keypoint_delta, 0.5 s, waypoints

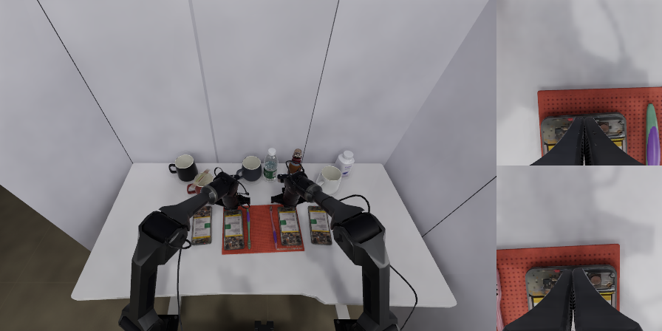R 144 822 504, 0 98 18, 100 0 -1, 0. L -78 817 493, 1 98 19, 100 -1 0, 0. Camera 853, -1 75 66, 100 2 0

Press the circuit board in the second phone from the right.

R501513499503502491503501491 L500477500503497507503498507
